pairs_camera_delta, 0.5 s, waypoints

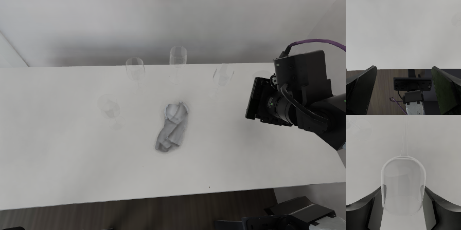R 239 -10 524, 9 -20 98, 98 18 -5, 56. L -381 -54 314, -7 3 100, 100 -4 7, 87. Camera 563, 4 -48 -88

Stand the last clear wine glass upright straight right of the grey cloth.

R: position x=-7 y=+13 z=+5 rotation rx=-7.1 ry=-3.4 rz=+5.1 grip=-41 | L: position x=+0 y=+0 z=+0
